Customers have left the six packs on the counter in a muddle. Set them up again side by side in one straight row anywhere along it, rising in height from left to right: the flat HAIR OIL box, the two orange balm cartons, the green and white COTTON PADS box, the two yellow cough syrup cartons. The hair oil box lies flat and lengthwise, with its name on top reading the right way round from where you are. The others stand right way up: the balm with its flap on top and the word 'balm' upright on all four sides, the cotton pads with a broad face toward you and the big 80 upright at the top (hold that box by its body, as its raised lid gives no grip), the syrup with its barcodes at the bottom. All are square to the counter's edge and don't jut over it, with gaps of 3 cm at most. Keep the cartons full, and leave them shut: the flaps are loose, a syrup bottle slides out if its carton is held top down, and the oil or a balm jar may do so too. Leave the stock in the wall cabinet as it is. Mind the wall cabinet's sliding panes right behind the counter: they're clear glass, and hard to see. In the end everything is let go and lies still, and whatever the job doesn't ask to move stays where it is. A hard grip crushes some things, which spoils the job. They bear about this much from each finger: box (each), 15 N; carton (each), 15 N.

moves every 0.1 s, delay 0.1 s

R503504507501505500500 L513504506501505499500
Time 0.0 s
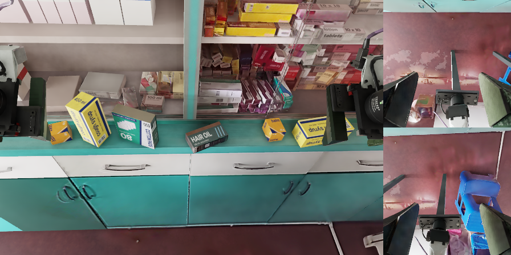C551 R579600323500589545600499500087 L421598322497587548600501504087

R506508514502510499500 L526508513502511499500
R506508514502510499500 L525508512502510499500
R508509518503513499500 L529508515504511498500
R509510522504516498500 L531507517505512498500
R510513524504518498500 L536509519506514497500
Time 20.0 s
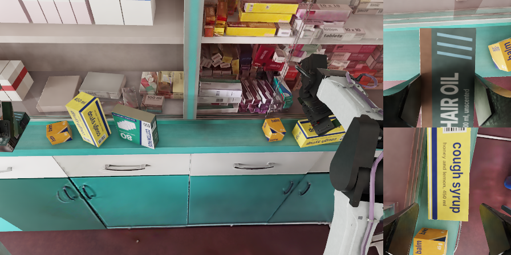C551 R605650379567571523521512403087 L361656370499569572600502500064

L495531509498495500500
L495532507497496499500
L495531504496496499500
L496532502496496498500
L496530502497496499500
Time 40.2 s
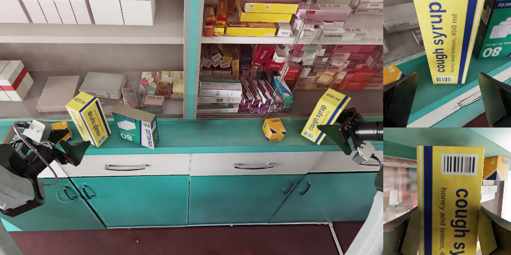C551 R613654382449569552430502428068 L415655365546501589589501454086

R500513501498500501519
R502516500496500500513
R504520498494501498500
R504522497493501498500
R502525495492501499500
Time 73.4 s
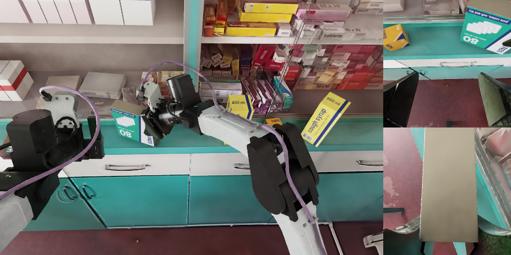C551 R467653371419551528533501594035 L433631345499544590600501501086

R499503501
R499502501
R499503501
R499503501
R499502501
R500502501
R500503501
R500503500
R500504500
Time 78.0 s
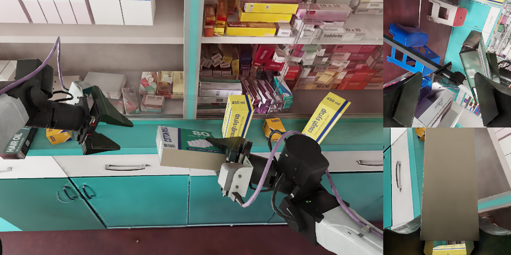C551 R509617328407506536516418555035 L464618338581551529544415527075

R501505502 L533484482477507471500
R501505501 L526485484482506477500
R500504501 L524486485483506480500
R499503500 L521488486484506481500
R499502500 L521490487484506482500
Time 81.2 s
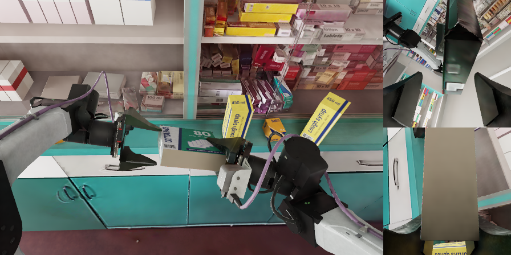C551 R509618329408506538517418554035 L486616328598521500517421559075

L515497516508496502500
L513497516508496502500
L514498513508496502500
L514497511508497502500
L509495511508496502500
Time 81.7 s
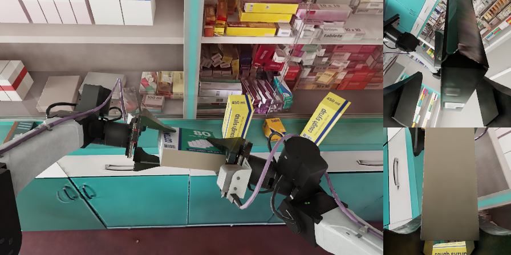C551 R509618329408506538517418554035 L493618329598521501517421559075

L507494511509496502500
L507495510509496502500
L508496509509497502500
L507495509509497502500
L505495510509497502500
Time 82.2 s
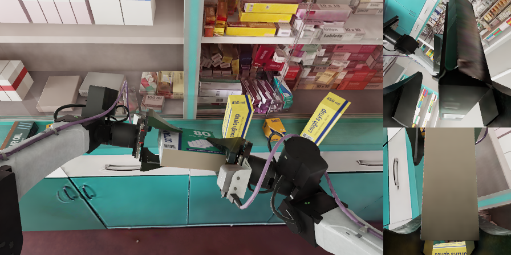C551 R509618329408506538517418554035 L495618330598522501517421559075

L505495509508497502500
L504496509508497502495
L503496509508497502495
L501496509508496502492
L500496509508496501492
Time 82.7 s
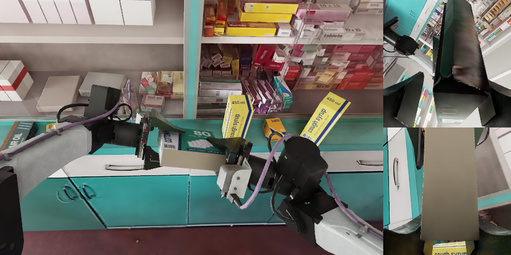C551 R509618329408506538517418554035 L496618330598522501517421558068

L500496508508497501492
L500495508508497501492
L500494507507497501492
L500495505506498501492
L500496503504499501492
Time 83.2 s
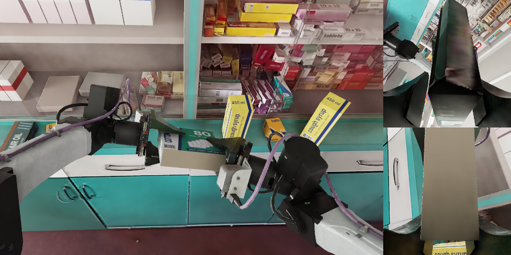C551 R509618329408506538517418554035 L496617332597522505516418555054

L500499502501500500492
L500500501500500500492
L500500501500500500492
L500500501500500500492
L500500501500500500492
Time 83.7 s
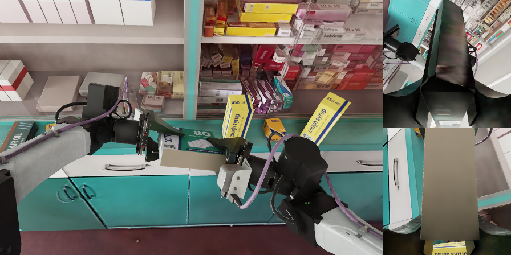C551 R509618329408506538517418554035 L496617332597523505516417554040

L500500501500500500492
L500500500500500500492
L500500500500500500492
L500500500500500500492
L500499500500500500495
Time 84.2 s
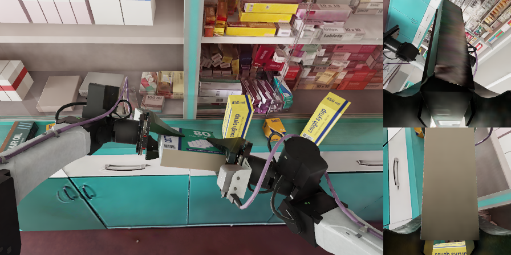C551 R509618329408506538517418554035 L496617332597523506516417554035

L500500500500500500506
hold
hold
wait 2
R500500500500500500525
R500500500500500500525
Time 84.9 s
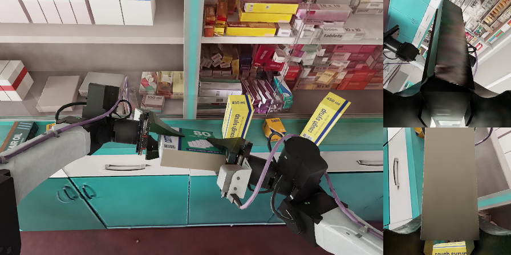C551 R509618329408506538517417554042 L496617332597523506516417554034

R500501500500500499517
R500503500 L500498498
R500503500 L500497498
R500503500 L500497498
R507503497 L500497498
R513503495 L500497498
R519502491 L500497498
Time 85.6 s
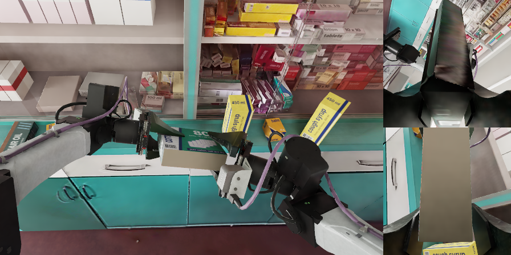C551 R510617329408505539517417552059 L496618333597524507517417554034

R521502488 L500497498
R519506486497498499500 L500498498
R512507488497498499500
R510508489497498499500
R509508490497498499500
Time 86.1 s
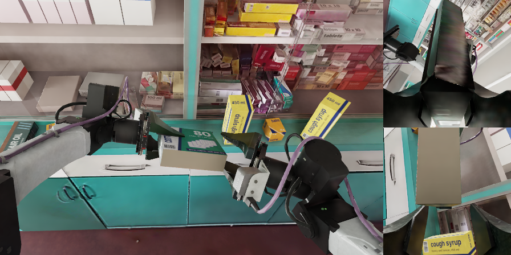C551 R517615327408505540518416551059 L496617332597522505516417553035

R511509490497498499500
R510509490497498499500
R508511489496497499500
R508511488496497499500
R506512489495497499500
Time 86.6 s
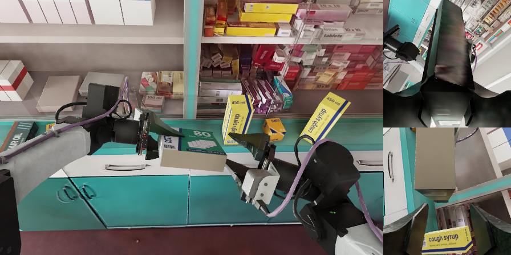C551 R521614326409504541519416550059 L496617332597523505516417554035

R504512490495497499500
R501512491495497499500
R500512492495497499500
R500512492496498499500
R500511493496498499500
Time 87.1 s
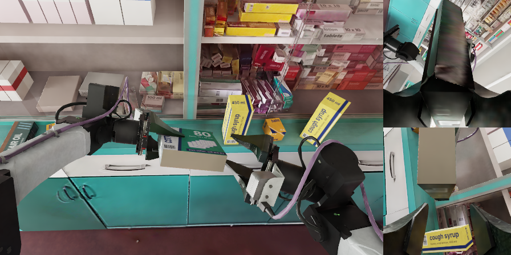C551 R521614325408504539518416551059 L496617332597523505516417554035

R500509494497498499500
R500505497
R500503498
R500502499
hold
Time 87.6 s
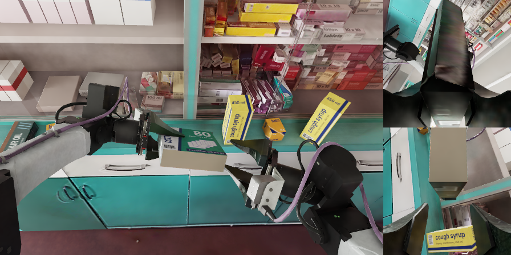C551 R521617323408506538516417554059 L496617332597523505516417554035

hold
hold
hold
R507504508496505502527
R514510515493509504527
R522516523489514507516 L500502504506501500500
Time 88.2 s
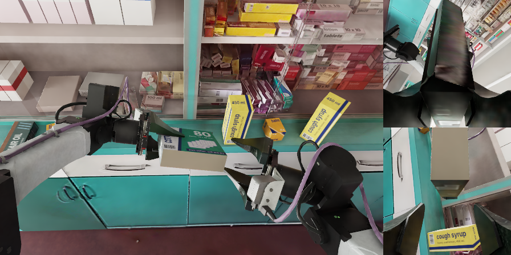C551 R523619324408507540518419556086 L496617332597523505516417554035

R526518530487518509500 L500504508512501501500
R520510525491514508500 L500505508511501501500
R521507527492516509500 L500509512516501501500
R524507530492518510500 L499514516520502501500
R521507526493515508500 L500514515518501501500
